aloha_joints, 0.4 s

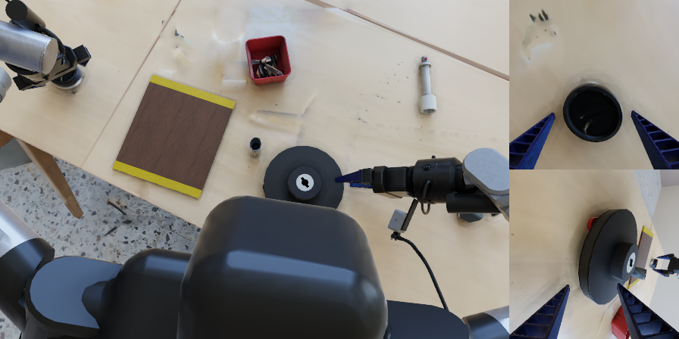R joints -46 -79 73 -93 32 -47 -113, 295 -180 43, -9 76 -64, -8 64 76, 66. L joints -62 75 -73 -62 85 54 45, 467 513 34, 27 20 -94, 60 -80 0, 102. Camera 92 -1 983, 21 3 -98, 14 -99 0
[-1.078, 1.307, -1.266, -1.079, 1.486, 0.934, 0.778, 0.98, -0.809, -1.386, 1.271, -1.630, 0.566, -0.826, -1.978, 0.63]

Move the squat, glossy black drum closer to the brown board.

[-1.068, 1.277, -1.268, -1.040, 1.486, 0.919, 0.794, 0.98, -0.809, -1.386, 1.271, -1.630, 0.566, -0.826, -1.978, 0.62]
